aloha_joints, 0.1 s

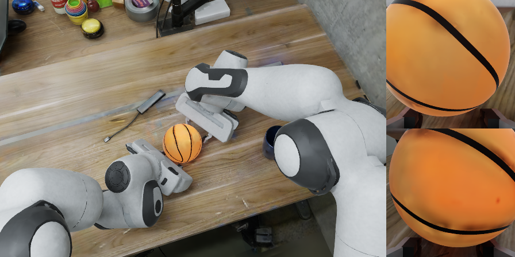R joints -12 48 16 -98 23 120 -93, 583 -147 41, -34 51 -79, 84 54 -1, 53. L joints 10 46 -34 -131 5 197 88, 515 -40 49, 31 -48 -82, -85 -53 -1, 54. Camera 148 8 1014, 42 -14 -90, -31 -95 0
[0.171, 0.804, -0.587, -2.289, 0.095, 3.440, 1.532, 0.69, -0.213, 0.835, 0.279, -1.708, 0.400, 2.099, -1.620, 0.68]

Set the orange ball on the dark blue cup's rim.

[0.196, 0.728, -0.642, -2.296, 0.076, 3.392, 1.492, 0.72, -0.229, 0.736, 0.303, -1.759, 0.431, 2.043, -1.605, 0.70]
